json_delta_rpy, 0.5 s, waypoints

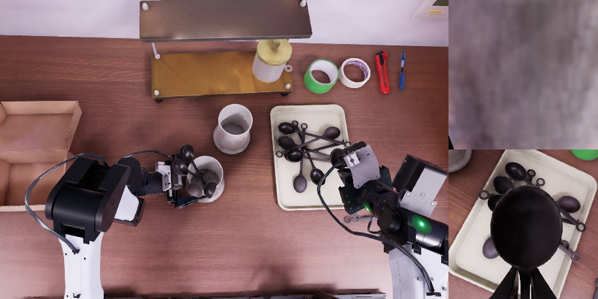R 302 -301 187, 58 15 -80, 42 -90 14, 12. L 313 16 51, 8 -100 -5, -100 -8 0, 84. Camera 150 2 864, 29 -5 -96, -1 -100 5

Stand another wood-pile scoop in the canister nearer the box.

{"right": {"position": {"x": 18.4, "y": 145.8, "z": 52.5}, "rotation": {"roll": 23.9, "pitch": -21.0, "yaw": 11.3}, "grip": 0.00}, "left": {"position": {"x": 0.3, "y": 0.2, "z": 0.1}, "grip": 0.75}}
